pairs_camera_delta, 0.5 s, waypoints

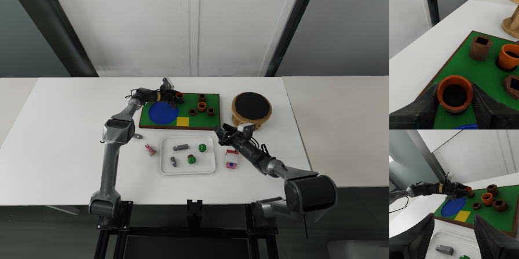R 109 -8 835, -63 -58 51, 70 -16 69, 55. L -81 -178 1096, 76 -9 64, 47 76 -45, 42. Camera 907, 0 -52 -86

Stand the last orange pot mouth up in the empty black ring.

R: position x=+0 y=+0 z=+0 rotation rx=-0.1 ry=+0.0 rz=+0.0 grip=+1 | L: position x=+1 y=+5 z=+8 rotation rx=-0.2 ry=+0.1 rz=+0.1 grip=-13
